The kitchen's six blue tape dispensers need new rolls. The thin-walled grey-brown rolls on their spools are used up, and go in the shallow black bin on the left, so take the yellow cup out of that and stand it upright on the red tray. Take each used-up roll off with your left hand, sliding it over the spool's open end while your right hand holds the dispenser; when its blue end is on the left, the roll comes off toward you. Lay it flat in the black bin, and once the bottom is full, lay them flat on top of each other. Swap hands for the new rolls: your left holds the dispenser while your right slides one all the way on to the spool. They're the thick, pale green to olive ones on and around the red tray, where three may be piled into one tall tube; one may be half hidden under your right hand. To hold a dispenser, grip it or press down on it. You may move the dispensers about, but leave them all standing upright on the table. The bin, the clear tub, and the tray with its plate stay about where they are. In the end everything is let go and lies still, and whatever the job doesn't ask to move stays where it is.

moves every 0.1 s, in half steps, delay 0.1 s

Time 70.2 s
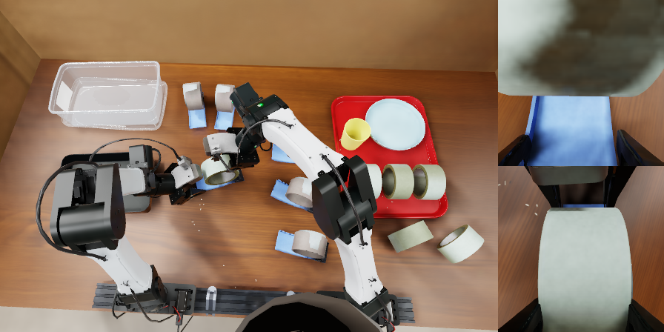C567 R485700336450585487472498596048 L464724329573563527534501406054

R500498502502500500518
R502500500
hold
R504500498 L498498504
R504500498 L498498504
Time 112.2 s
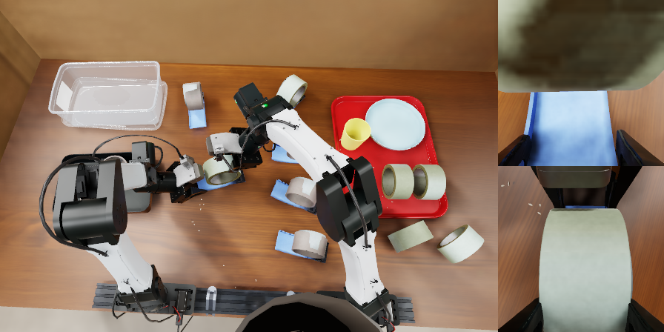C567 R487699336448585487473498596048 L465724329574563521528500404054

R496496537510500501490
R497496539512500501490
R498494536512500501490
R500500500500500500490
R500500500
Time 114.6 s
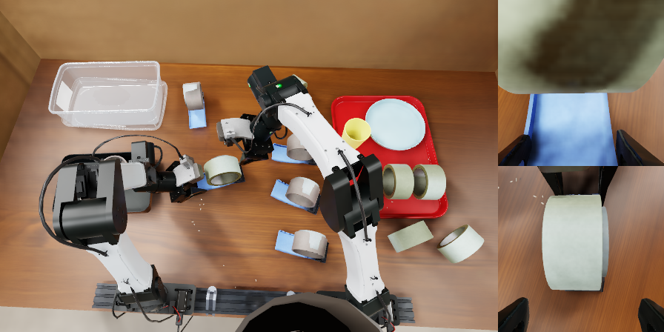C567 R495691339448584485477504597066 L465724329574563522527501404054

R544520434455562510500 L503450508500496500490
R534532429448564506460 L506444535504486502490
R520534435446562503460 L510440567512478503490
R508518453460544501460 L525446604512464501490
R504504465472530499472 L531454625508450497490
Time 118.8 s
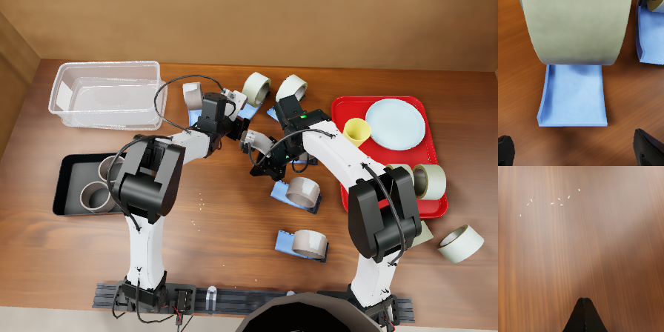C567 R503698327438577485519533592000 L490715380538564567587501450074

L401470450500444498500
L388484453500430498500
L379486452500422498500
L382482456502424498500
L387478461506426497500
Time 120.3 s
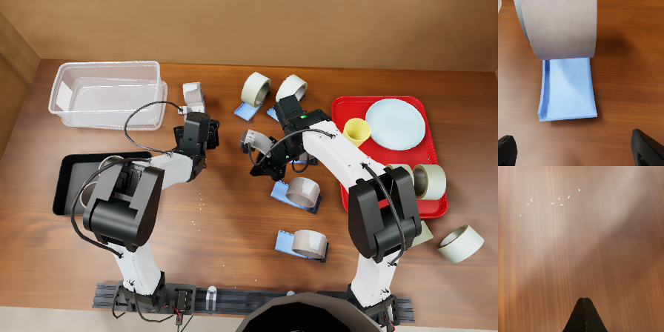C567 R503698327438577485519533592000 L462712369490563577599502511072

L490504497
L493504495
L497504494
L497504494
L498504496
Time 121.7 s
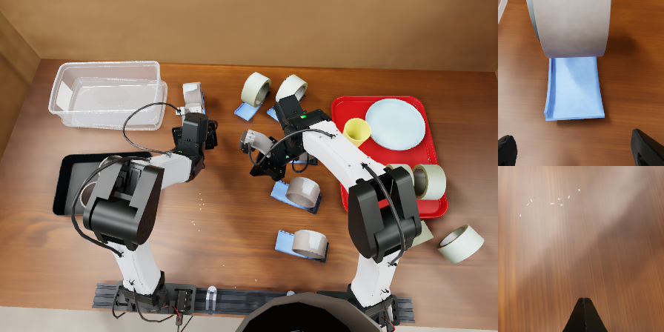C567 R503698327438577485519533592000 L460714369489563577599501513072

L496544547
L498520553
L501510554506502497500
L503506544
L506504535
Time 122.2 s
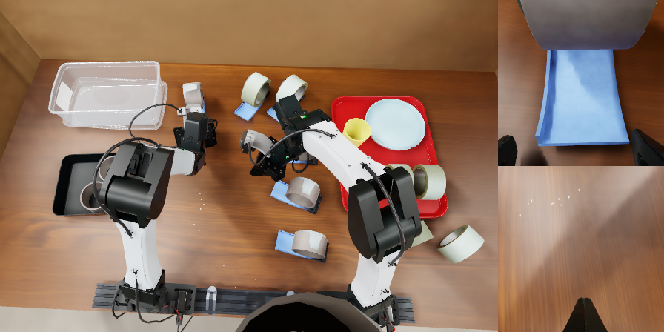C567 R503698327438577485519533592000 L458724376486564576599502516072

L509498527504506500500
L511494523504506500500
L510492519502506500500
L510492519502506498500
L510494517502506498500
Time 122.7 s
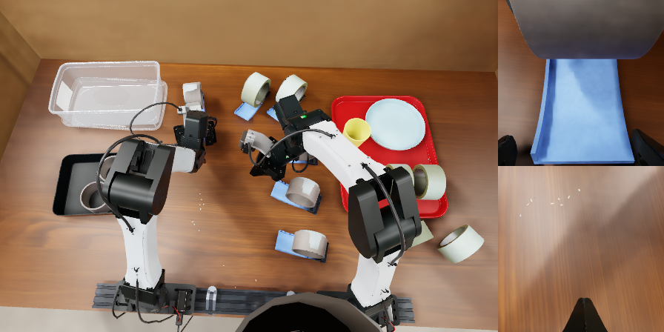C567 R503698327438577485519533592000 L458725378486563576599502517072

L510494515502506498500
L509498511
L507500505
L504502502500502500460
L502502500500500500460
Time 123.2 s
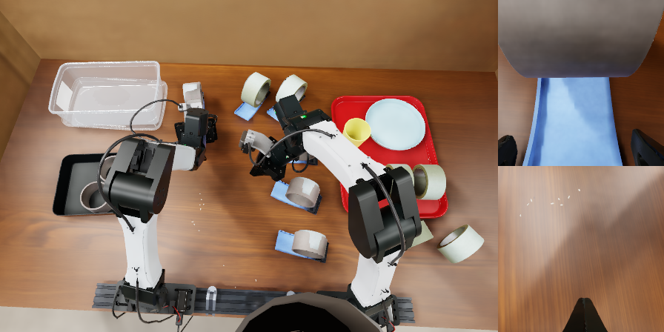C567 R503698327438577485519533592000 L459724380488563577599501515063

L500500500500500500460
L500500500500500500460
L500500500500500500460
L500478500
L500454500
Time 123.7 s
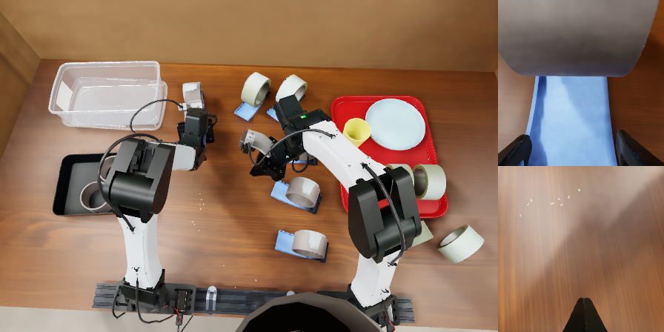C567 R503698327438577485519533592000 L459724380488563577599501515054

L500450500
L500450500
L500454504508500499490
L501454506508500499490
L501456506508500499490
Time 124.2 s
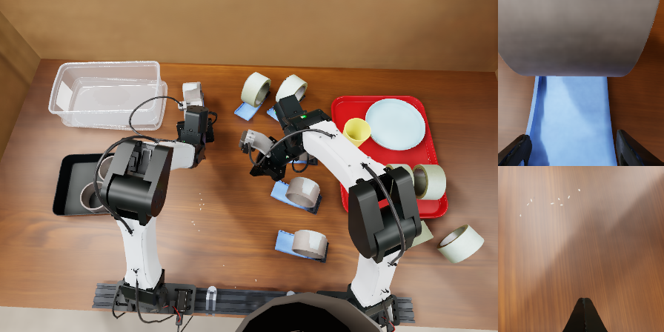C567 R503698327438577485519533592000 L459723379488565575599502514054

L501456506508500499490
L503456508510500499490
L501456508510500499490
L503460508510500499490
L501470506506500499490
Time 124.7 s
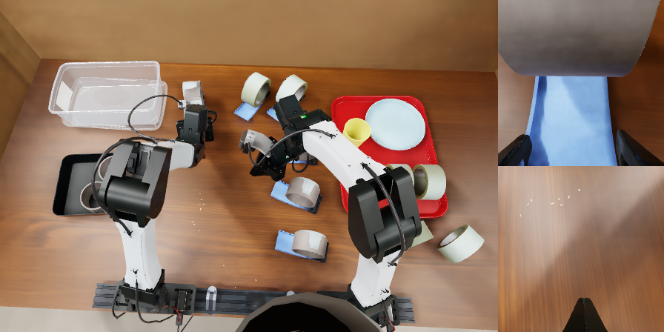C567 R503698327438577485519533592000 L459720379488565575599502514054

L500486502
hold
hold
hold
L505500475500522500490
L510496450500546500490
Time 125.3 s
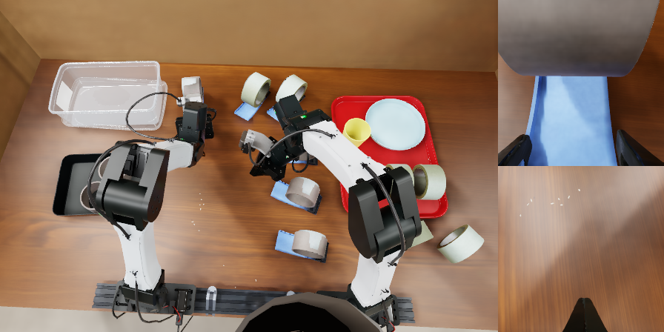C567 R503698327438577485519533592000 L459717379489563577599501513054

L512498430498564502490
L519500425498574502490
L529502426498578502490
L537504425500580500490
L539504425500582500490
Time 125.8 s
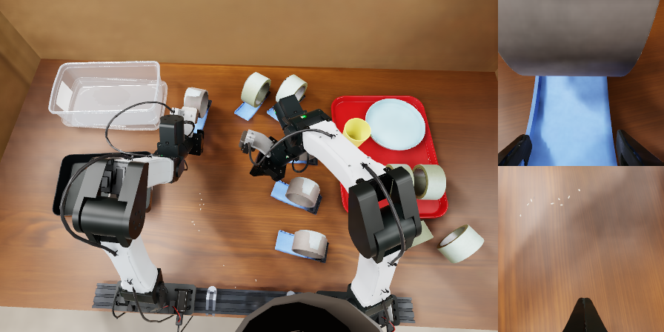C567 R503698327438577485519533592000 L458715367515564576598502479054

L539504421500582500490
L538506417500582498490
L540504417504582498490
L538504417505582495490
L538504417507584493490
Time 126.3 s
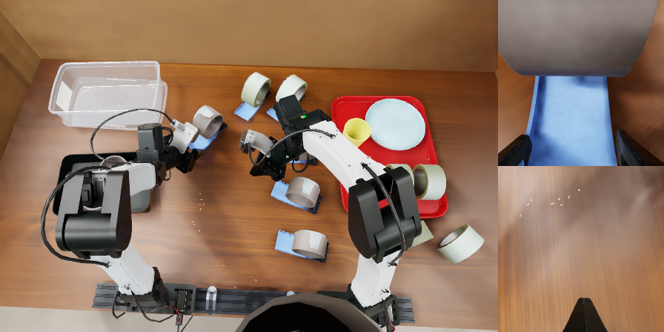C567 R503698327438577485519533592000 L459716353545567559579501439054

L536502419509584493490
L534492431515582490490
L531488444519580490490
L528494446519576488490
L525510457517564488490
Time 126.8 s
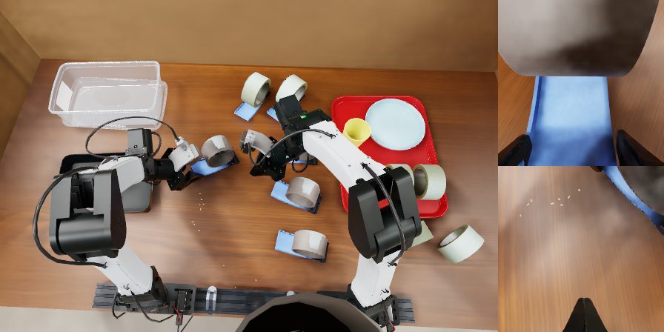C567 R503698327438577485519533592000 L462717336567569528543495410054

L522520467517552488490
L518530484512532486490
L515536492508518487490
L513534492500508486490
L513528492496502484490
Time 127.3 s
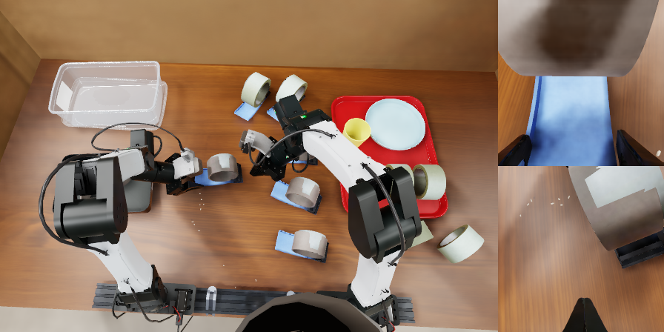C567 R503698327438577485519533592000 L463721332572568515518503402054

L511522489492500487490
L510520485490500487490
L510520485491500489490
L510520485491500489490
L510520483489500489490
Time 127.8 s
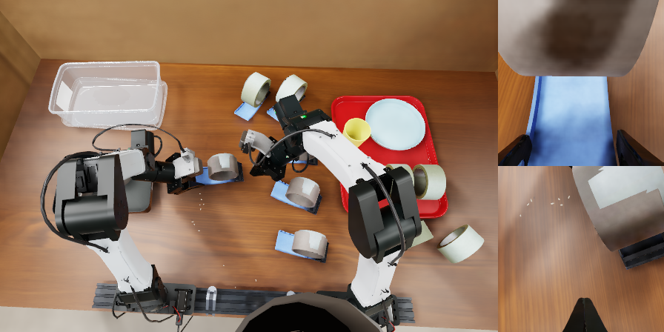C567 R503698327438577485519533592000 L464722333573566517517506402054

L510520481489500489490
L508516485491500491525
L505512487493500495525
L503510490496500498521
L501504494
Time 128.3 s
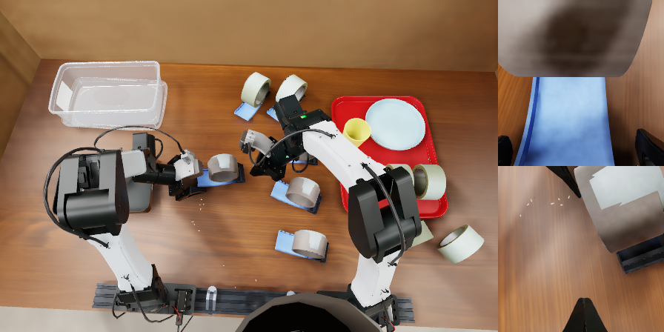C567 R503698327438577485519533592000 L465724332576564514518501402078

hold
hold
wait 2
L481478496
L461456493
L449438498
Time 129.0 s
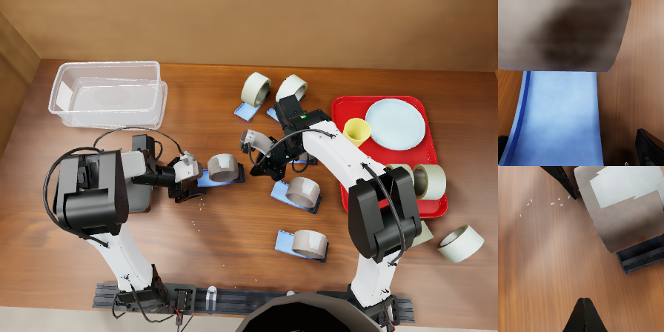C567 R503698327438577485519533592000 L464724329576564511518496402078

L448422518519502504500
L460416523524504513500
L470420518524504519500
L497410508523494542500
L518402502522482562500
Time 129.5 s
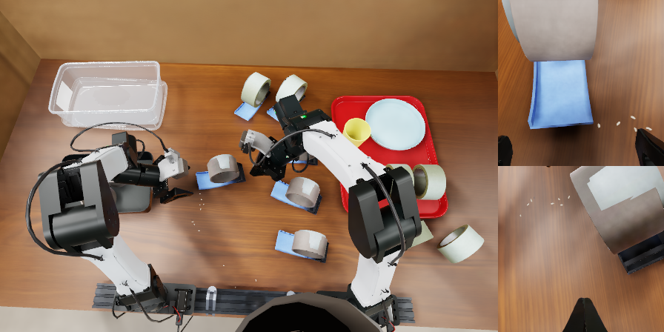C567 R503698327438577485519533592000 L457712327574565514519498402078

L545402488513450559500
L554420481504418548500
L542448481497390523515
L527464489498376504515
R521504520490522497500 L512472501505370487507
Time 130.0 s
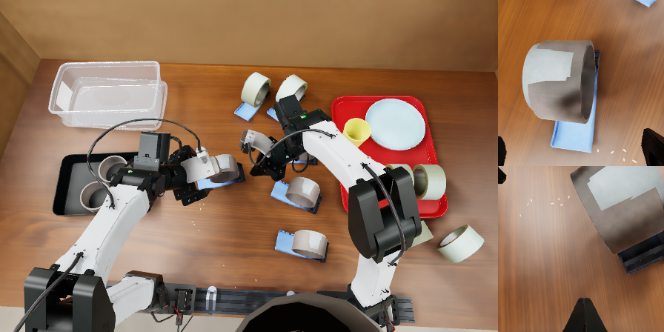C567 R503698327438577485519533592000 L472693324547578541540522411089

R541508537477544493500 L505472507511370478500
R551512554465564494500 L498470516519374472500
R550516562457574495500 L492468521526376467500
R516526552454564506500 L487470524536380465500
R485534542452552516500 L485476524540382465500
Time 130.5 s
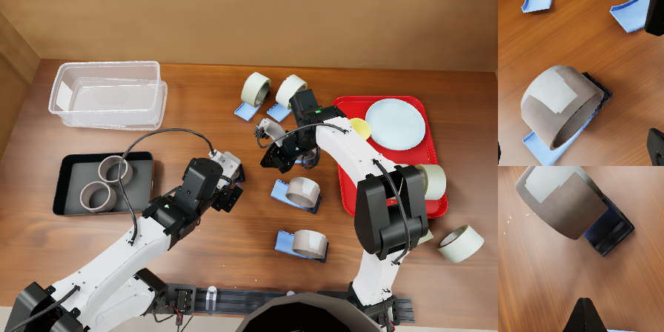C567 R510698335436577494545544578000 L483690322523569569587518454092

R458546523460532519500 L477490523543392469500
R449546510468520520500 L473490525547402470500
R456534501479510513500 L469496524543422477500
R464532486483502506500 L466506520538438483500
R476528483486500502500 L466506516527460491500
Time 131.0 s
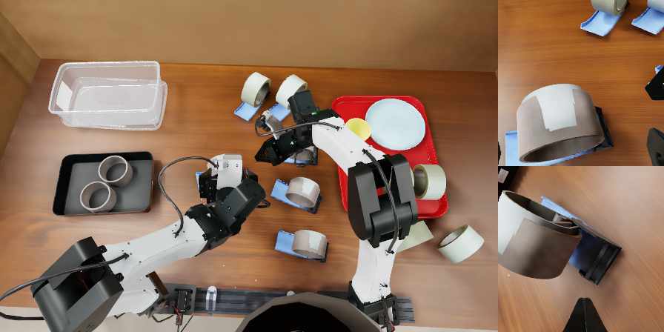C567 R505704340429570495553558562000 L487694327493552585600505505092

R484528488488500501500 L465506510516476500500
R491528489490500501500 L472494505512486503500
R493528489490498501500 L480488504509488505500
R492528487490498501500 L480486504509488505500
R492526487490498501500 L480484504509488505500
